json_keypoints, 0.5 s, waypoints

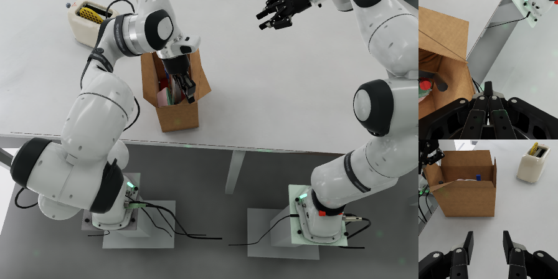R 498 -116 317, -17 80 -58, 98 20 0, 42. L 220 103 246, -40 -31 -86, -69 -51 51, 0. Camera -313 19 1129, 41 2 -91, 6 -100 1
{"right": {"points": [518.5, -212.2, 386.1, 467.9, -122.5, 317.1, 528.8, -109.9, 316.9]}, "left": {"points": [267.9, 140.7, 349.5, 212.8, 98.0, 251.3, 226.7, 108.3, 241.1]}}

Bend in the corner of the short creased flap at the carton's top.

{"right": {"points": [518.4, -212.2, 386.0, 467.8, -122.6, 316.9, 528.9, -109.8, 316.9]}, "left": {"points": [286.4, 158.3, 340.3, 228.5, 118.7, 242.4, 242.8, 128.8, 231.9]}}
